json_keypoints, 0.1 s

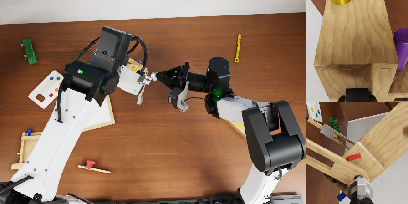R 401 -7 170, 27 96 -9, 26 1 96, 4. L 388 131 278, 63 7 -78, -70 48 -52, 14. Camera 27 32 896, 37 -2 -93, -5 -100 0
{"right": {"points": [368.4, -121.7, 180.9, 397.7, -6.9, 158.7, 404.1, -6.5, 182.2]}, "left": {"points": [312.6, 123.0, 371.5, 375.8, 139.6, 269.4, 399.8, 123.1, 287.3]}}

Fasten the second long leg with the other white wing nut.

{"right": {"points": [367.6, -121.9, 179.2, 397.0, -6.9, 158.6, 402.5, -6.6, 177.9]}, "left": {"points": [312.7, 122.7, 371.3, 380.8, 136.2, 272.9, 394.8, 126.6, 283.3]}}
